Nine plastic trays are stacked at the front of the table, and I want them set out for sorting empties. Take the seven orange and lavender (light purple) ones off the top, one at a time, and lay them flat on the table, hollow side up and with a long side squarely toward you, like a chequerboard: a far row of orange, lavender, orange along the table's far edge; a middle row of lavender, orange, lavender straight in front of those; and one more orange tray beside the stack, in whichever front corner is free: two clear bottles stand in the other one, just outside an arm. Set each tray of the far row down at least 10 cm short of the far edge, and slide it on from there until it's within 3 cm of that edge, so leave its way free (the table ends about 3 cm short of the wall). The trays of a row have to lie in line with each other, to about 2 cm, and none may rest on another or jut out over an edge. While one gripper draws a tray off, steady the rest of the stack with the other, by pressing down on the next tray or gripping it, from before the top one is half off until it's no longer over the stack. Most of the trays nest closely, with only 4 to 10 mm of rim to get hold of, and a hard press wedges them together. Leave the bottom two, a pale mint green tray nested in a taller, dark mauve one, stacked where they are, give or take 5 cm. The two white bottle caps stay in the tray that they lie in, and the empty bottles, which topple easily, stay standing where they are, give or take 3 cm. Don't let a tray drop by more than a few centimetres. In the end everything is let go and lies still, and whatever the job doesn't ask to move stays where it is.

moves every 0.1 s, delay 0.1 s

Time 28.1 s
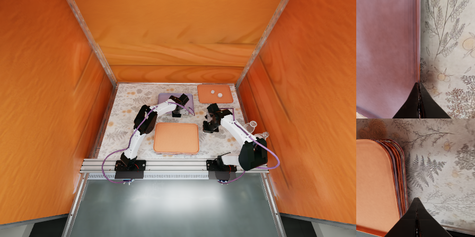C560 R551712346474596506596526495000 L500733396496595532500532405002

R497486492500496504500 L507512508501501497500
R497487492499497504500 L507512508501501497500
R498488494500498504500 L507512507501500497500
R499491497500499503500 L507511507501500497500
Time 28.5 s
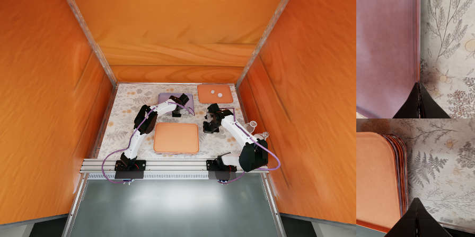C560 R550710345472596505596528498000 L501733396497594533500533406002

R500495499 L505510506500500497500
L503507503
L501504501499500499522
L500504499499500500522
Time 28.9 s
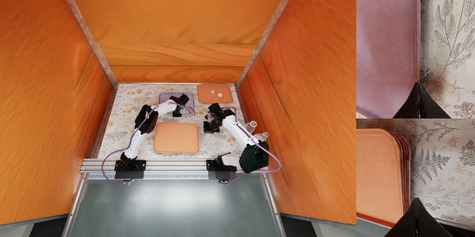C560 R550708344470595505595530499000 L502735398498594534501534406008

L500503498499500500514
L500502498
L499502498
L499502498
